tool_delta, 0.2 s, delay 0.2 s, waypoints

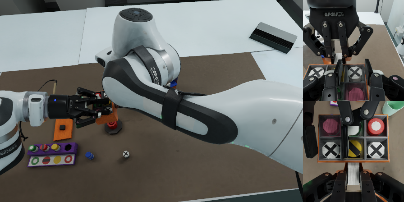R -124 536 309, -28 96 -7, -18 1 98, 19. L -155 495 272, 93 33 17, 18 0 -98, 40. Camera 810, 0 86 51, 100 0 0

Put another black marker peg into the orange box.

R498500504500503500481 L520475479494469506505
